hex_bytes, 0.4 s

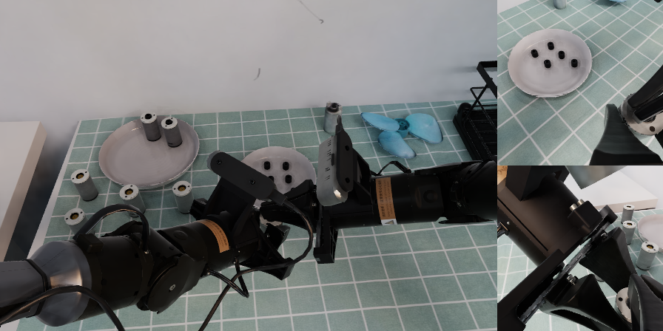R 8 429 314, -93 32 15, 16 0 99, 0. L 5 458 310, 50 62 60, 76 1 -65, 30. Camera 566, -4 74 67, 100 5 0

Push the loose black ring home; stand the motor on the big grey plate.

8A58097E47FC86D7E1FFF7D88058048027CE808DAE
